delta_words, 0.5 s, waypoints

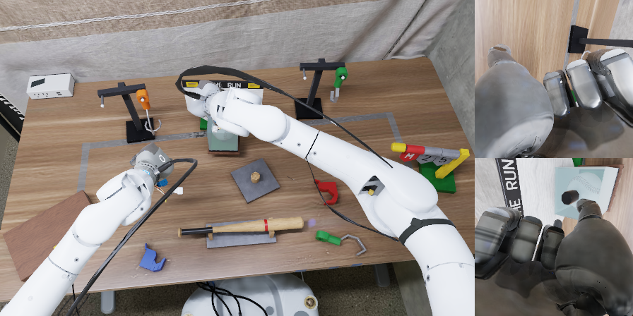R -58 817 571, 38 83 41, 69 3 -72, 36, tips -51 -137 240, -48 -182 240, -21 -138 141, 0 -139 138, 20 -145 131. L -230 881 410, -55 82 15, 31 3 95, 69, tips -60 121 237, -59 203 237, -21 140 139, 0 142 135, 20 148 127. Camera 1030, 0 88 47, 100 0 0

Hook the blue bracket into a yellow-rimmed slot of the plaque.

R up 1 tipaway 0 open 3t500500500i500500500 L left 36 down 81 near 137 tipnear 21 ccw 4 tipright 40 open 3t500501500i500499500
